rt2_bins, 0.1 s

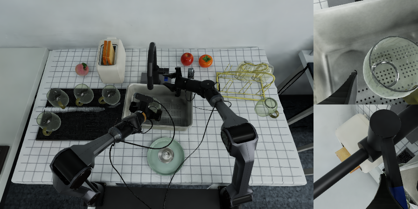R 510 -15 161, 46 80 -39, -61 -4 -80, 38. L 377 66 114, 64 -22 -74, -32 -95 0, 99. Camera 9 -1 937, 42 3 -91, 3 -100 -2

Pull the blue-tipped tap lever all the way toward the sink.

0 128 128 128 128 128 128 158 128 128 128 128 128 128 0
